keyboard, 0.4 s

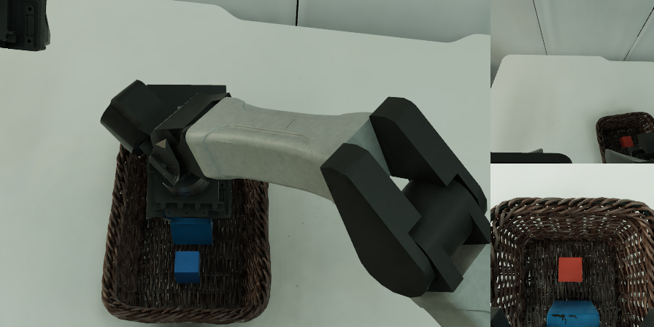R -68 811 538, 0 87 49, 100 0 -1, 47. L -247 553 593, 12 64 76, 99 -1 -15, 74. Camera 860, 0 79 61, 100 0 0

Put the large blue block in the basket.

R> x37 L> x1
